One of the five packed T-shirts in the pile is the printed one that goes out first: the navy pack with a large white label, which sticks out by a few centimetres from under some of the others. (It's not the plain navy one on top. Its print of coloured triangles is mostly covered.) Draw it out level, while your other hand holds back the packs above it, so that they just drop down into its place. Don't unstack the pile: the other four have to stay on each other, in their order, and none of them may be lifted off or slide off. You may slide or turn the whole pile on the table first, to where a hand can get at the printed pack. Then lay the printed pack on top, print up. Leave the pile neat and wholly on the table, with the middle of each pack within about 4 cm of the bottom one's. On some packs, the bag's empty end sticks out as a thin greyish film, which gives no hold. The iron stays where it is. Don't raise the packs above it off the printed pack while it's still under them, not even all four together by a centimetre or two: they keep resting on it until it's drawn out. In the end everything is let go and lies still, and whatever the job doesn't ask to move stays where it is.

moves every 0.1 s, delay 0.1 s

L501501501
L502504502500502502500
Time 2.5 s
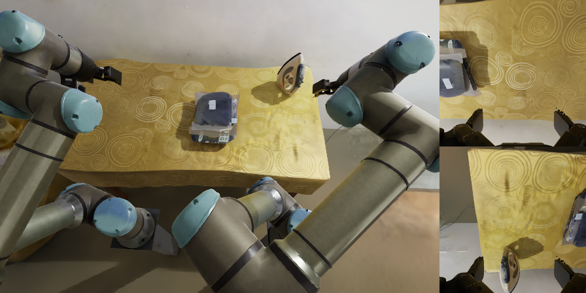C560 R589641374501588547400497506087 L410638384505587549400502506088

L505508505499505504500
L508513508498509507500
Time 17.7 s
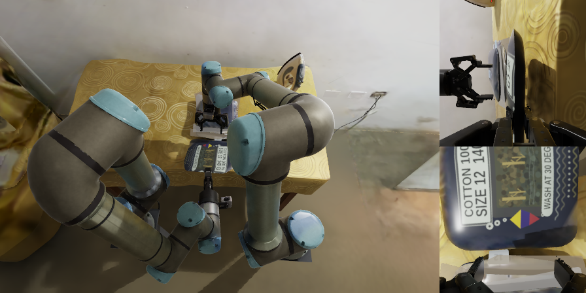C560 R492725393497596474401501514087 L489724345494531595497595469016

R500484500 L502485499
R500484501 L501485499
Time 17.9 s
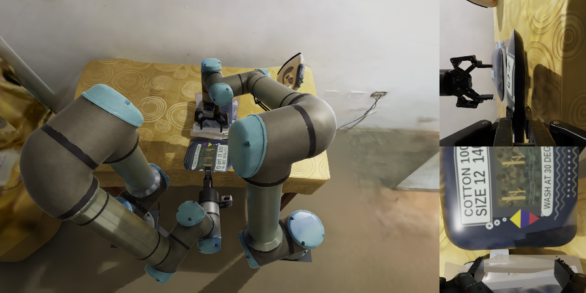C560 R492722393497596474401501514087 L489721345494531595497595469016

R500484501 L501485500
R500482501 L501483500
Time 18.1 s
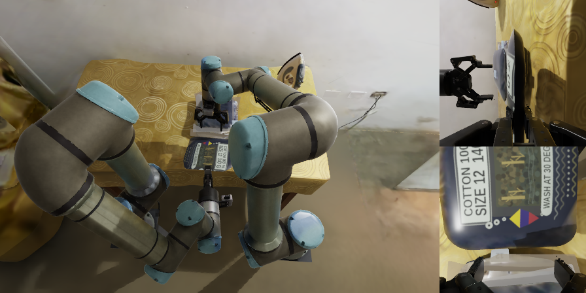C560 R492720393497596474401501514087 L489718345494531595497595469016

R500484501 L501485500
R500484501 L501485500
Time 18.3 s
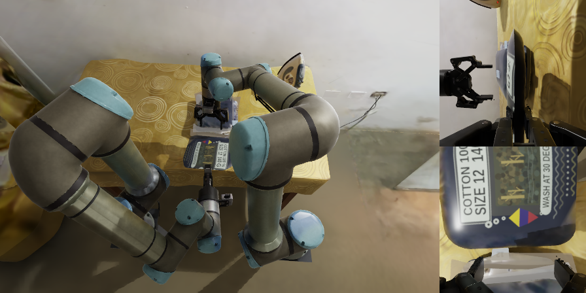C560 R492717393497596474401501514087 L489715345494531595497595469016

R500484501 L501485499
R500483501 L501483499
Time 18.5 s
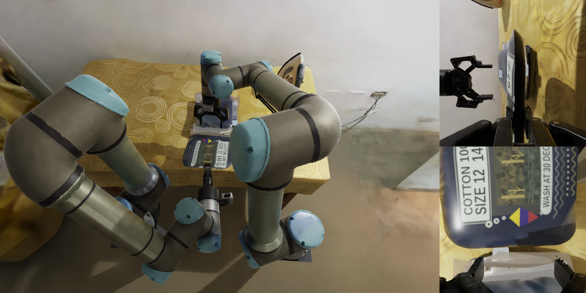C560 R492714393497596474401501514087 L489712345494531595497595469016

R500485500 L501485500
R500484501 L501486500
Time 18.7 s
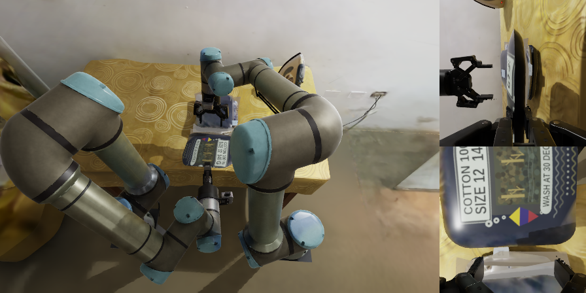C560 R492711394497596474401501514087 L489710345494531595497595469016

R500483501 L501485500
R500482501 L501483500
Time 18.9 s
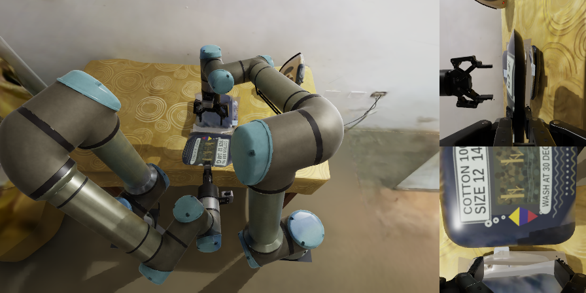C560 R492710394497596473401501514087 L489708345494531595497595469016

R500485500 L501485499
R500491500 L501491499
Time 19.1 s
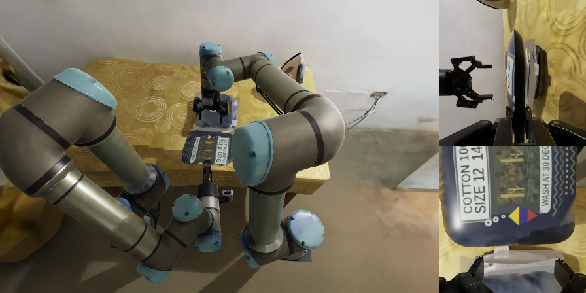C560 R492706394497596474401501514087 L489704345494531595497595469016

R500496500 L500497500
L501499500
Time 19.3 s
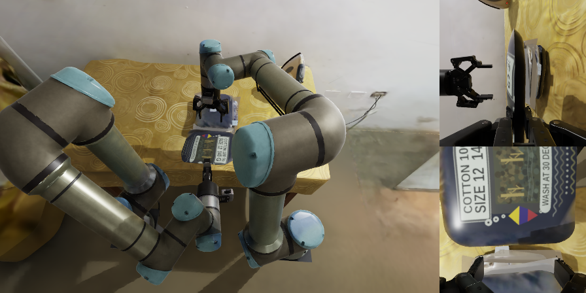C560 R492704394497596474401501514087 L489703345494531595497595469016

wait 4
R505499504 L501500505
R509499508 L501501511501500499490
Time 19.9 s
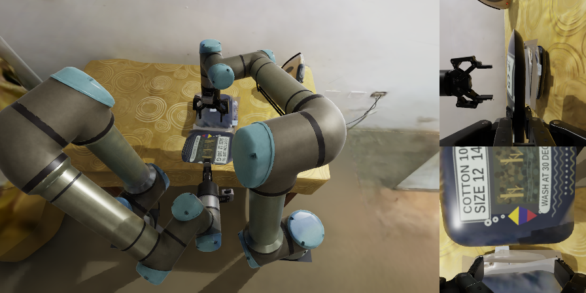C560 R492704394497596474401501514087 L489703345494531595497595469016

R513499511 L500502516
R512501510 L499502515
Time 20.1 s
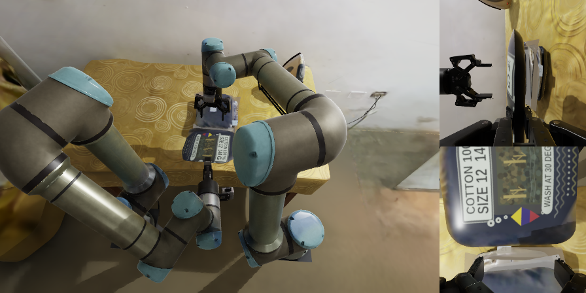C560 R494704396497596474401501514087 L490703347495530595498595469016

R513499507501500500500 L500502515501499501490
R513497505 L500502515
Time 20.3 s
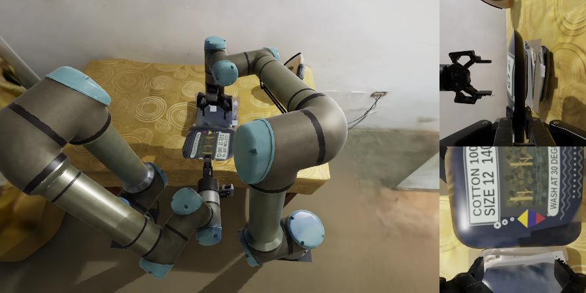C560 R496703397497597474401501514087 L490703350495530595498595470016

R514494504502500500500 L500502517
R512495504 L500501515501500499490
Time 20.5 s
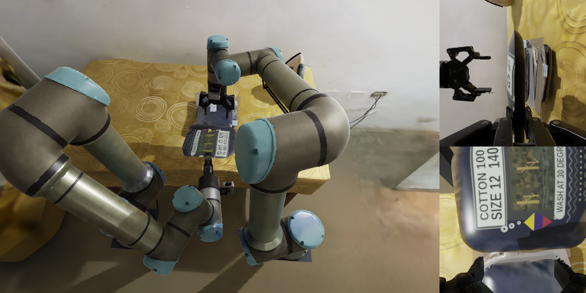C560 R498703398497597475401500514087 L490703352494529595498596471016

R512494502502500500500 L500501515
R513493501502500499500 L500502514
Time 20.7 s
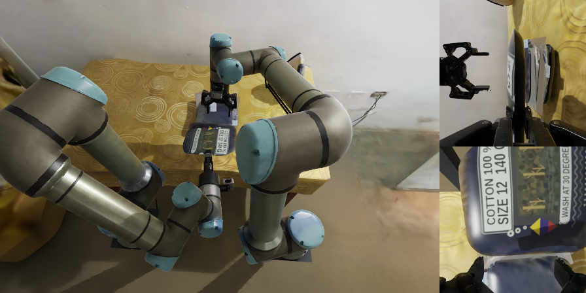C560 R501701399497597476401500514087 L490703355494529596499596471016

R514492501503500499500 L500502515501500501490
R514493501 L500502515
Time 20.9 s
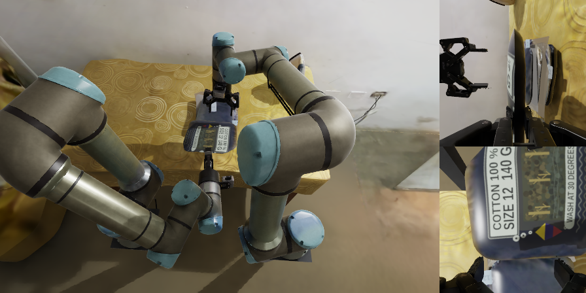C560 R503700399497597478401500514087 L490704358494528596499596471016

R514493501502500500500 L500502515
R514492501502500500500 L500502515501500500490
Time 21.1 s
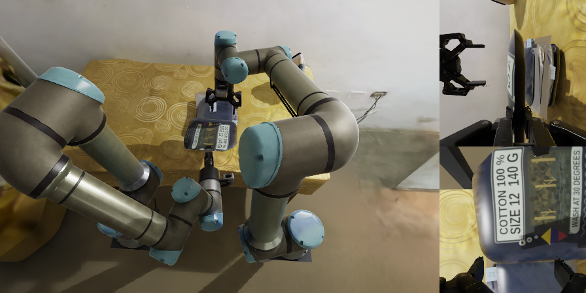C560 R505699400498598479401500514087 L490704360494528596498596472016

R514492501502500500500 L500502515
R513492501502500499500 L500502515
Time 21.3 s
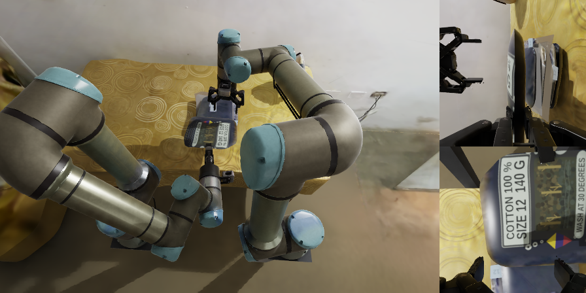C560 R508697400497598480401500514087 L490704364494527596498596473016

R513493501502500499500 L500502515501500500490
R513493501502500499500 L500502516
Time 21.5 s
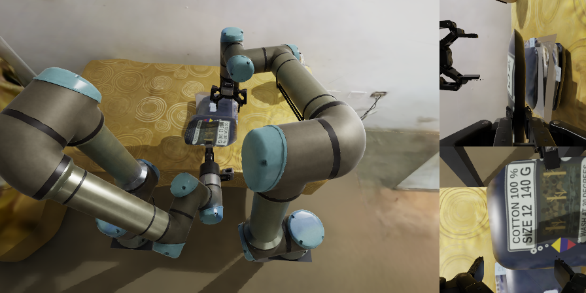C560 R511695400498598482401500514087 L490704366494527596498596473016

R514493501502500500500 L500502516502500500490
R514492501502500500500 L500502515
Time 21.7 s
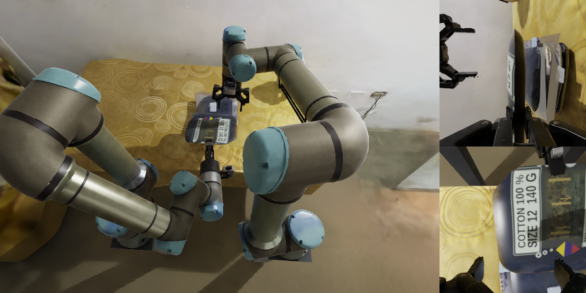C560 R513693401498599483401501514087 L490705369494526596498597474016

R514492501503500500500 L500502515
R514492501 L500502515
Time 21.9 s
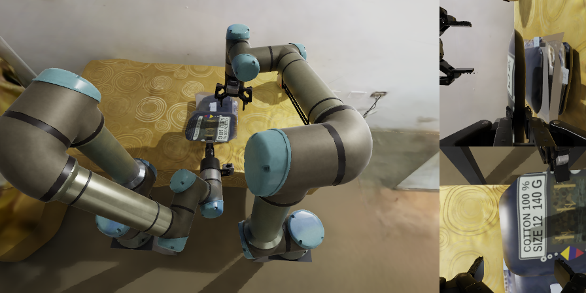C560 R516692401498599485401500514087 L491705372494525597498597475016

R514493501502500499500 L499502516501499500490
R513493501502500499500 L500502515
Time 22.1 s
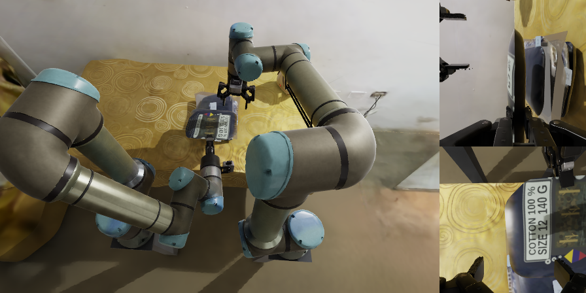C560 R518690401498599486401500514087 L491705375494525597499597475016

R513492502 L500502515
R513492501502500500500 L500501515501500500490
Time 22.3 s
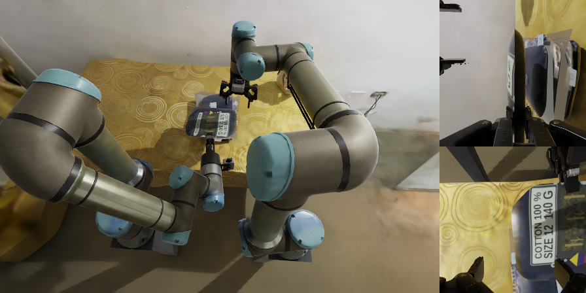C560 R520689401499599487401501514087 L491706377493524597499597476016

R514492501502500500500 L499501516
R513492501503500500500 L500502515
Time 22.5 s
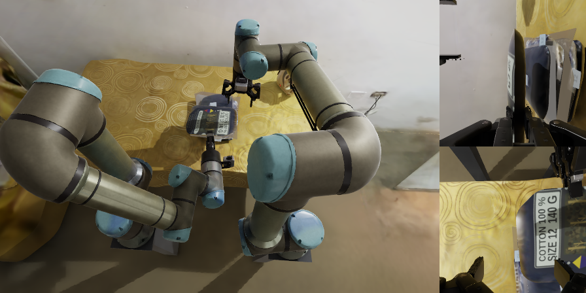C560 R523687402499599489401500514087 L491706380493524597499597476016

R514493501 L500502515501500500490
R514493501502500499500 L500502515
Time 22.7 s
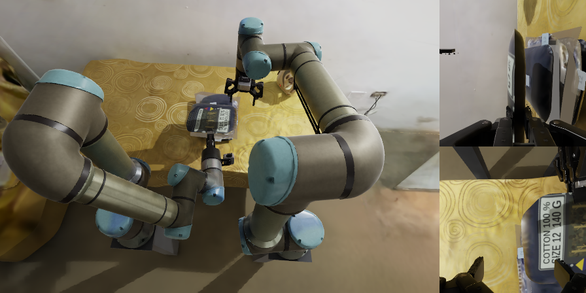C560 R525685402499600491401500514087 L491706383493523597499597476016

R514492501502500499500 L499502516502500500490
R513492502503500499500 L499502515
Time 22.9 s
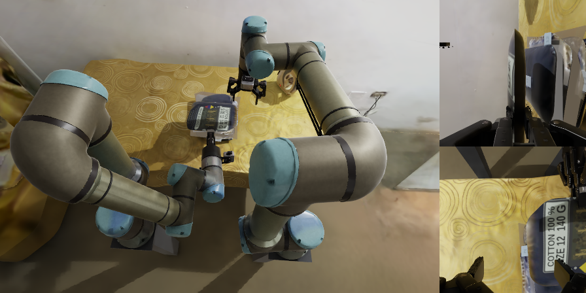C560 R527684402499600491401500514087 L491706385493523597499597477016

R513493502 L499502515
R513493501502500500500 L500501515
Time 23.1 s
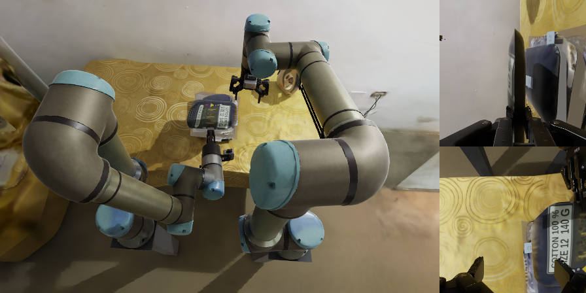C560 R530682403500600494401500514087 L491707389493522597499598478016

R514492501502500500500 L500502515501500501490
R513492501503500500500 L500502515
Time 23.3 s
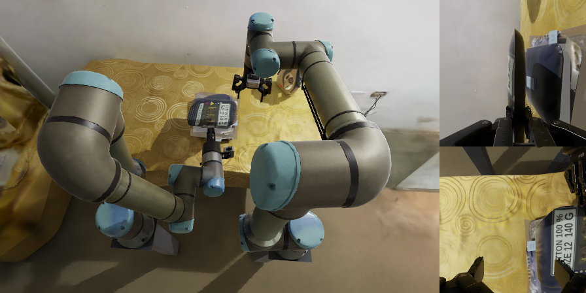C560 R533681403500600495401500514087 L491707391493522597499598478016

R513493501 L499502515502500500490
R513493501502500499500 L499502515
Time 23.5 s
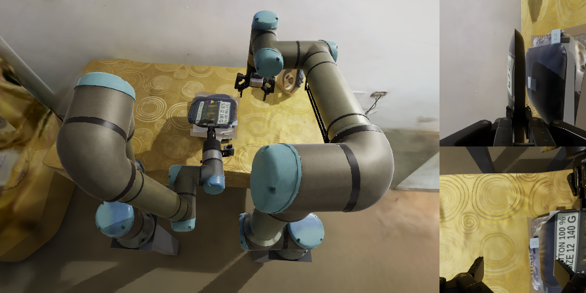C560 R535679403499600496401500514087 L491707393493521598499598479016

R514492501502500499500 L499502515
R514491502 L500502515
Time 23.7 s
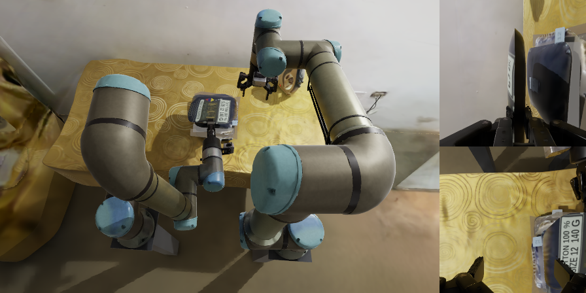C560 R538678404500600498401500514087 L491707397494520598499598480016

R509496501 L500503514
R503499500 L501504513
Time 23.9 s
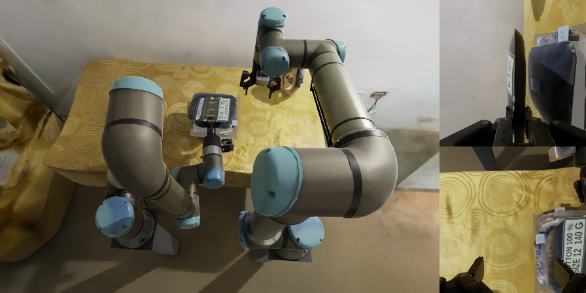C560 R540676404500600499401500514087 L491707399494520598499598480016

L501505513
L501506513
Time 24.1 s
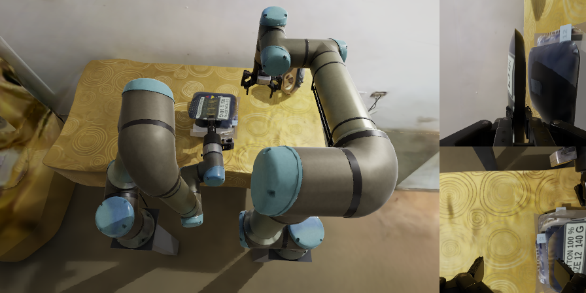C560 R541676404500600499401500514087 L491708402493520598499598480016

L500506512
L500506512
